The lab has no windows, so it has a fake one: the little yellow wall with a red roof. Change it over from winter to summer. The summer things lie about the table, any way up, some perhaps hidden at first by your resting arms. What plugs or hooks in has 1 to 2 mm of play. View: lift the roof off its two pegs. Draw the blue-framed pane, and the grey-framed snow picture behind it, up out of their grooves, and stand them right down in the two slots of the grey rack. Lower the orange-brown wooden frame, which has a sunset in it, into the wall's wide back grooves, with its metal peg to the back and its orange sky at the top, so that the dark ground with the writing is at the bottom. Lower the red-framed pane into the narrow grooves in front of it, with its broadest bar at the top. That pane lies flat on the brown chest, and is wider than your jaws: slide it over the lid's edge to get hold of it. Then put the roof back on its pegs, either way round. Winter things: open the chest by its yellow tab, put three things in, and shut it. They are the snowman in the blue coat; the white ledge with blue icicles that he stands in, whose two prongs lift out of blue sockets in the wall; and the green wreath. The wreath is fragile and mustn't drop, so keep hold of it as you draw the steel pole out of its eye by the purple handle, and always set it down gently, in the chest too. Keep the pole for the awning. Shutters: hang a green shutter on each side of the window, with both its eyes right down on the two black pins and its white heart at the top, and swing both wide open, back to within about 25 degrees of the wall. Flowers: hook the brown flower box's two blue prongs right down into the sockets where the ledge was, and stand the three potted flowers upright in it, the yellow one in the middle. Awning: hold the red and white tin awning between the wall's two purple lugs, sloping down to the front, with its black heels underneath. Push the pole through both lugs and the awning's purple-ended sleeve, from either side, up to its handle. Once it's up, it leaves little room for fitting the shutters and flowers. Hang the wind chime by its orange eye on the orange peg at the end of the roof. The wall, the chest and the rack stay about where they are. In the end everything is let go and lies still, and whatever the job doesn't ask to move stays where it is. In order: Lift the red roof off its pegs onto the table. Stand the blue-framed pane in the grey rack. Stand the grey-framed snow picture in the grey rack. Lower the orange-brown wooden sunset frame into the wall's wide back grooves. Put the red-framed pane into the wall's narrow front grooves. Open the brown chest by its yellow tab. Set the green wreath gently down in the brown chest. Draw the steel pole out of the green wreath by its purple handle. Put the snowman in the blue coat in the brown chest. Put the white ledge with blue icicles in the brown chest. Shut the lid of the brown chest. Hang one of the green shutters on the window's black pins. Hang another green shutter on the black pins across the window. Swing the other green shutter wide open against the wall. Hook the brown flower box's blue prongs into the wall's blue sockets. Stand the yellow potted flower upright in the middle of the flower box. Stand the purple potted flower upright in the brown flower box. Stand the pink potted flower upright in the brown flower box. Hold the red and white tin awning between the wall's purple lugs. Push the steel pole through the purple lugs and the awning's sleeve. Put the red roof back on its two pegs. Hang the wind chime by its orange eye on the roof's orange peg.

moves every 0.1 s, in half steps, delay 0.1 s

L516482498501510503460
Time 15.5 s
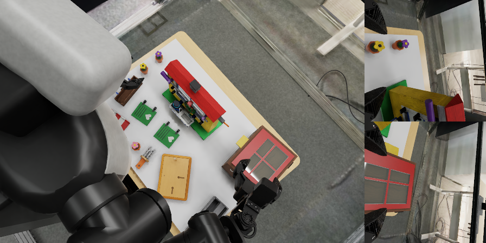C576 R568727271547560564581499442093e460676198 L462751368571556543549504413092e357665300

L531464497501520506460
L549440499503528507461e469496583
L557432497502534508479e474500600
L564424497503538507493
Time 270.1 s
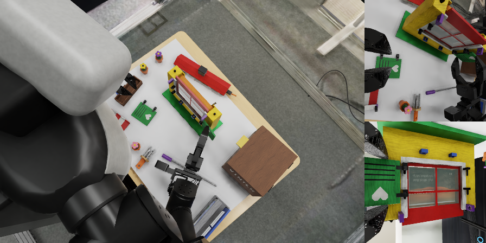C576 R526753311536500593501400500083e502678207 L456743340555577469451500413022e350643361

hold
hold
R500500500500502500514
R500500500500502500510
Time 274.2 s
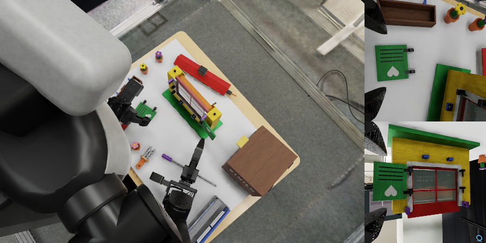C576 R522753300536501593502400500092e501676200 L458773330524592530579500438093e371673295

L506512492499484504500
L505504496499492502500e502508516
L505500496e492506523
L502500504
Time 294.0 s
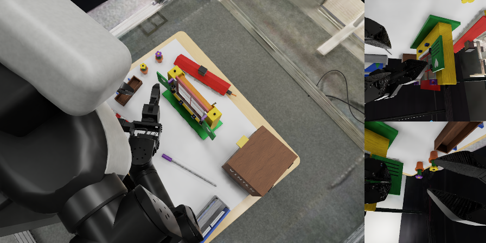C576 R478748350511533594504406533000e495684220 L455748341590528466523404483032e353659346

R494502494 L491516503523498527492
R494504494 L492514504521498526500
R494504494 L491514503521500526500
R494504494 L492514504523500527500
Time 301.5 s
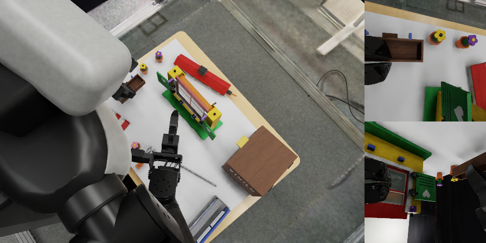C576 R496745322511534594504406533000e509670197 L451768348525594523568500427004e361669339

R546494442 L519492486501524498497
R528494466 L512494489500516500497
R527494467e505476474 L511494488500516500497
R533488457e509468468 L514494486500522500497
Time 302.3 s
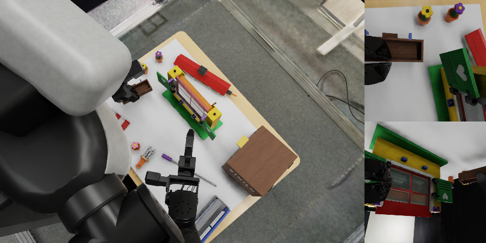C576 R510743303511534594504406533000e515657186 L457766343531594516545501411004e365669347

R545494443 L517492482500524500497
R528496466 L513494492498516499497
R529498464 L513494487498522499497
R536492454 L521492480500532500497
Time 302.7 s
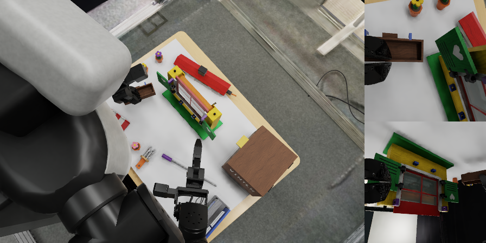C576 R517742295510533594504406533000e518651182 L459765340533594510531500405004e367669351

R532498463 L517492485500522500497e517504511
R512500489 L519492486501522498497
L522490478500532500497
L527488474500538500497
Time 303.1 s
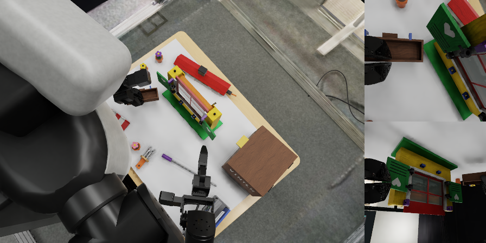C576 R521742290511534593504406534000e520648181 L463763336534594503511500401004e372670356

L529488478501538498497
L527488474500538500497
L524488475500538500497
L527488477501538498497
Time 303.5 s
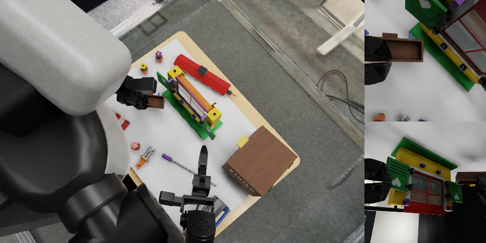C576 R521742290511534593504406534000e520648181 L468761331534594494483500401004e381670362

L524488475500540500497
L531492475500540500497
L536496478501538498497
L548504479500538500497
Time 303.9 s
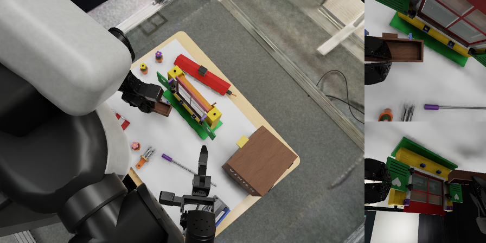C576 R521742290511534593504406534000e520648181 L474760326531594485456500410004e392669369

L558510478500538500497
L563514484503532499497
L551516488502526501497
L543514490500520500497
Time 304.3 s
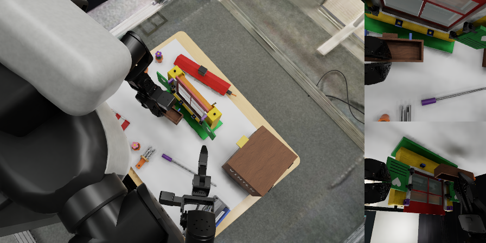C576 R521742290511534593504406534000e520648181 L486762322526594478437499423004e406668373

L534510496501516498497
L517506497500510500497
L514506497502508501497
L516506494502508501497
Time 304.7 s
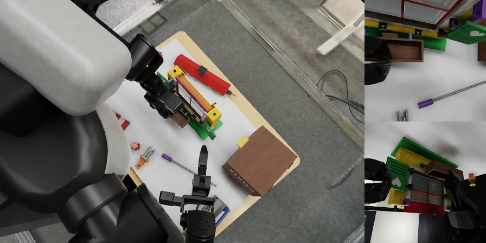C576 R521742290511534593504406534000e520648181 L491764322525594476430500428004e414667374

L519504493500508500497
L514504497500506500497
L513506499500506500497
L513504494500506500497
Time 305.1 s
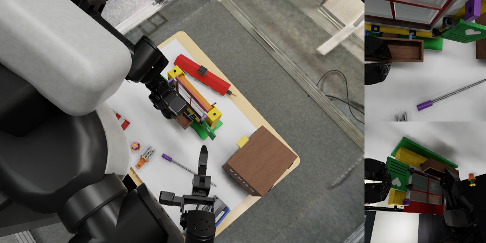C576 R521742290511534593504406534000e520648181 L494765321524594475427500432004e418666373

L514504497500506500497
L509504497
L504502501
hold
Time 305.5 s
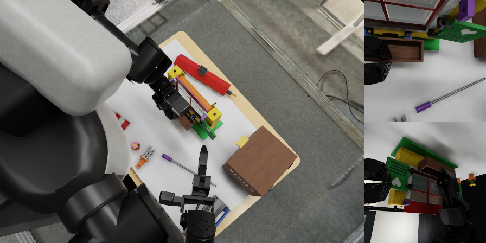C576 R521742290511534593504406534000e520648181 L496765321523594474425500434004e420666373

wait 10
L502504504
L504508508502502501497
L504506508
L506506506
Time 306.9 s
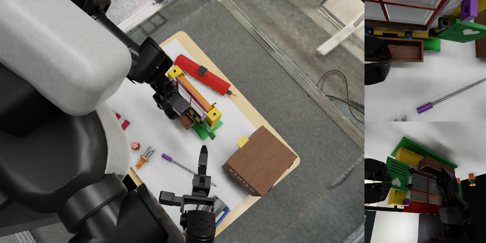C576 R521742290511534593504406534000e520648181 L496766322522594475425500434004e421666373

L504508508
L502506508
L502502504
hold
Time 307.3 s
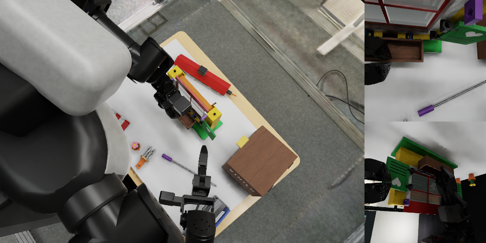C576 R521742290511534593504406534000e520648181 L497767323522594474425500434004e421666373

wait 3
L500502500
L500506500
L500506500
L498506499
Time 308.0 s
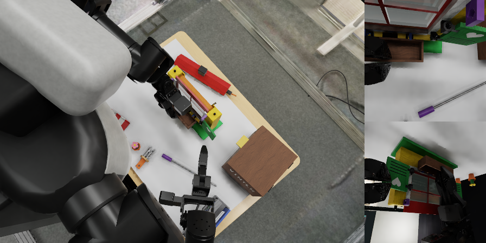C576 R521742290511534593504406534000e520648181 L497768323522594475425500434004e422666373

L498506499
L498506499
L498506499
L498506499
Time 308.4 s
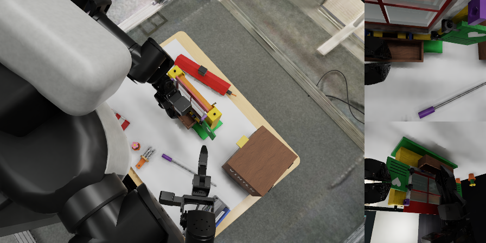C576 R521742290511534593504406534000e520648181 L497769323522594475424500434004e422666373

L498508499
L498508499
L498510499
L498514499
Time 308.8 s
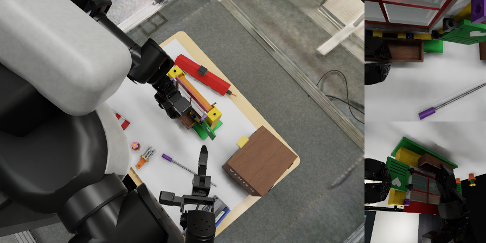C576 R521742290511534593504406534000e520648181 L497770323522594474424500434004e422666372

L498514499
L498512499
L498506499
hold
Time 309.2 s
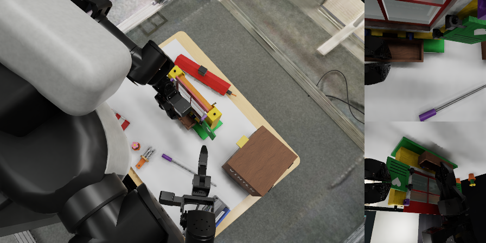C576 R521742290511534593504406534000e520648181 L497772323522594475424500434004e422667371

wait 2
L498502499499500502518
L498502499499500502518
L500500500500500500514
L500498500500500500506
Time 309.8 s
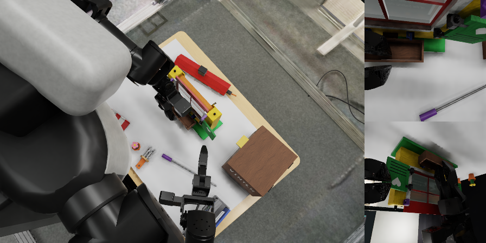C576 R521742290511534593504406534000e520648181 L497772323522594474424500434019e422667371

hold
hold
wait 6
L494478508
L488454514
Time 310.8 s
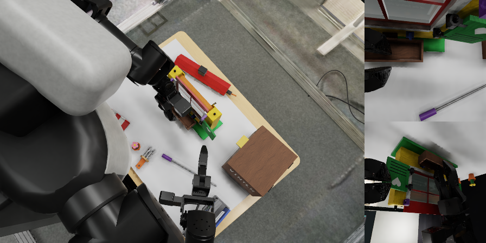C576 R521742290511534593504406534000e520648181 L496771323521594474424499435021e421666373

L484450516
L477458513501502498500
L453478512506506502500
L437490511508510503500
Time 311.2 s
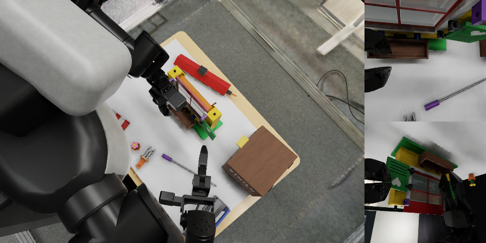C576 R521742290511534593504406534000e520648181 L490763326521595476423500436021e416662377

L442498504505510503500
L441498506508508503500
L433496506509510504500
L425498505507512504500
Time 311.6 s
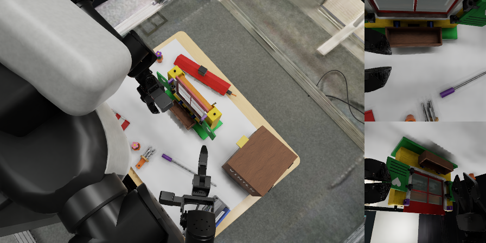C576 R521742290511534593504406534000e520648181 L477762327517596480419502441021e411659380

L452498504505506503500
L451498508505506503500
L438498509508510503500
L422500516508512506500
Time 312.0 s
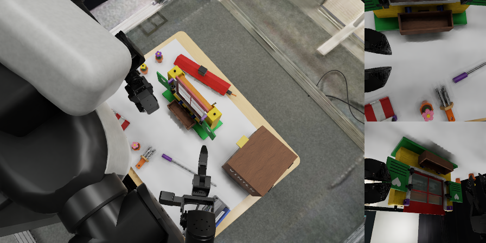C576 R521742290511534593504406534000e520648181 L466762330514598484416503446021e406656383

L451498508505508503500
L460500524507510504532
L454500539511514505532
L452502540510512507523e479478513
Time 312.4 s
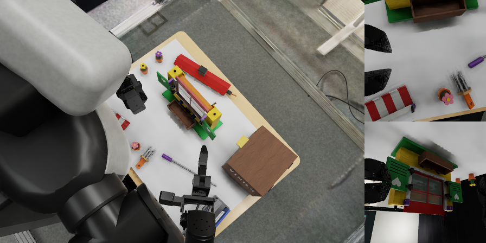C576 R521742290511534593504406534000e520648181 L456761335510599489412503454045e402652386

L469504549510512507508e487478513
L484506564511514505500
L489506570511512505500
L498508571510510507500
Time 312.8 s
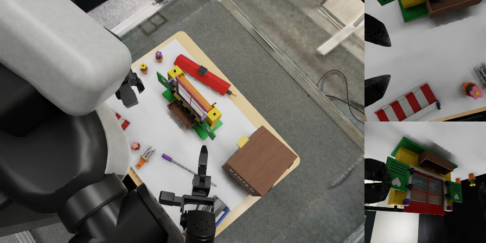C576 R521742290511534593504406534000e520648181 L451762346505600495407503462052e401647389

L512510573509510504500
L521508577511510502500
L510506550508506503500
L513506549508508503500
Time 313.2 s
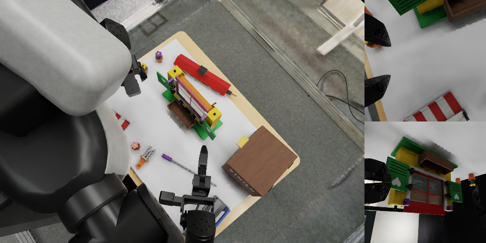C576 R521742290511534593504406534000e520648181 L454763359502600501405503468052e403642391

L516508552507510504500
L519506561508508503500
L516504549505506503500
L507504529
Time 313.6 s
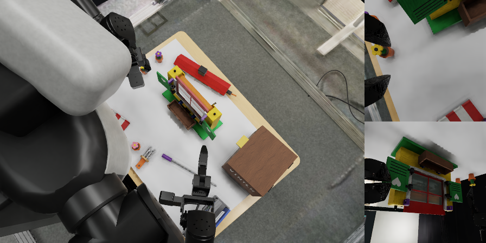C576 R521742290511534593504406534000e520648181 L457764369500600504404501474052e406640392

L509504523504504501500
L506504521503506502500
L506502523
L506502521503502499500
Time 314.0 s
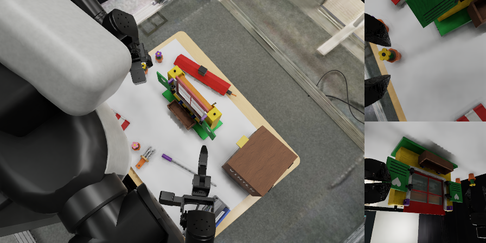C576 R521742290511534593504406534000e520648181 L458765374499600506403500476052e407639392

L505502518503504499500
L503504514
L503502517502502501500
L504502515
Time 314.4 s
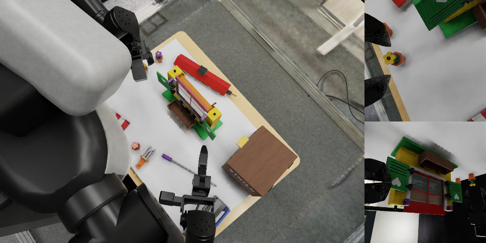C576 R521742290511534593504406534000e520648181 L459765377499600508403501478052e407639393

L505502511502502501500
L502502504
hold
hold
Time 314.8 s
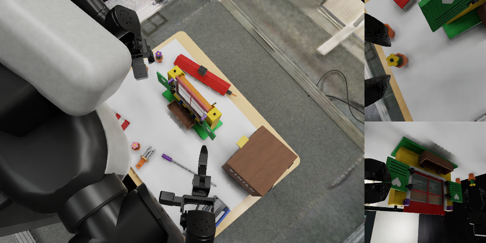C576 R521742290511534593504406534000e520648181 L459765378499600508402501478052e409639392

hold
L501522503
L501538503
L499542502501502503500
L500534500
L503526499
